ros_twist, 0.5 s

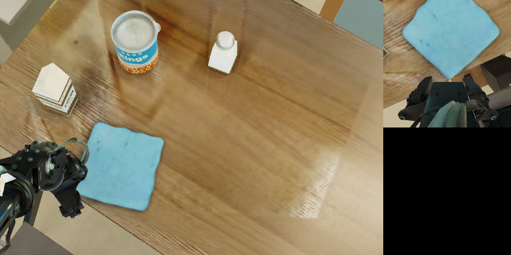R 138 68 25, 2 1 -100, -46 -89 -2, 51. Camera 119 -157 765, 24 16 -96, 55 -83 0

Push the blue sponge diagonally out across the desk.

twist: {linear: {x: 0.000, y: 0.003, z: -0.023}, angular: {x: 0.00, y: 0.00, z: 0.00}}
gripper: {position: 0.051}
